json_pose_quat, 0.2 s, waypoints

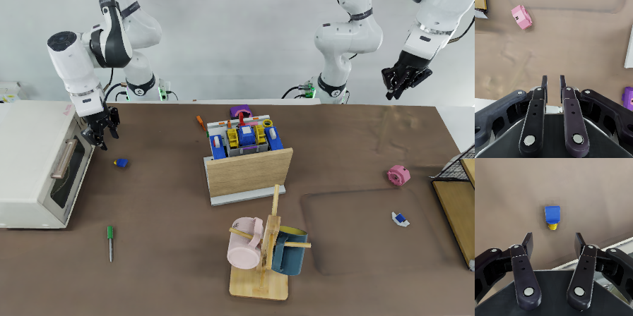R 419 -426 118, 13 4 -99, 92 -38 11, 55. L 403 429 316, 1 0 -100, 11 -99 1, 19. Camera 1031 -35 884, -58 3 -81, 1 100 2
{"right": {"position": [0.419, -0.426, 0.118], "rotation": [0.020, 0.827, 0.558, 0.067], "gripper": 0.055}, "left": {"position": [0.403, 0.429, 0.316], "rotation": [0.003, 0.998, 0.056, 0.005], "gripper": 0.019}}

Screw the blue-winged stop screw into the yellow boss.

{"right": {"position": [0.429, -0.428, 0.075], "rotation": [-0.022, 0.809, 0.586, 0.035], "gripper": 0.056}, "left": {"position": [0.407, 0.430, 0.316], "rotation": [-0.002, 0.998, 0.060, -0.001], "gripper": 0.018}}
